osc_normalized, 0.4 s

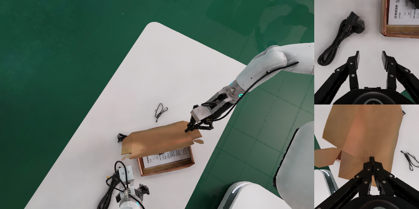R 428 -124 157, 25 61 -75, 90 -43 -5, 0. L 484 186 110, 15 -15 -98, -68 -74 0, 49. Camera 416 120 1191, 16 -24 -96, -83 -55 0

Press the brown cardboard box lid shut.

[-0.093, 0.218, -0.178, -0.068, -0.002, 0.159, 1.00, -0.064, 0.203, 0.106, -0.001, -0.006, -0.008, -0.61]
